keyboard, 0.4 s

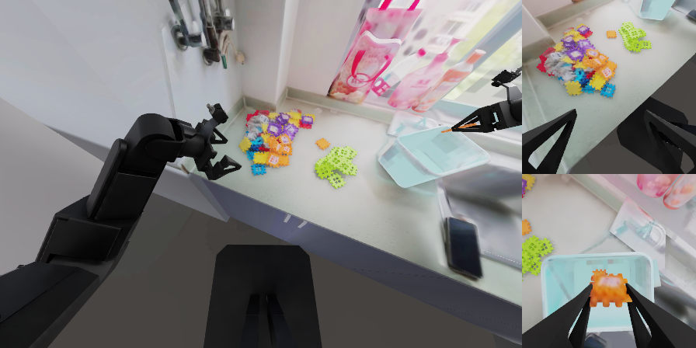R 619 304 348, -10 90 42, 97 0 25, 47. L -82 318 252, 63 70 33, 46 0 -89, 99. Base. Camera 482, 1 86 51, 100 -1 0

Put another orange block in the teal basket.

R> d15 f78 i1 x5
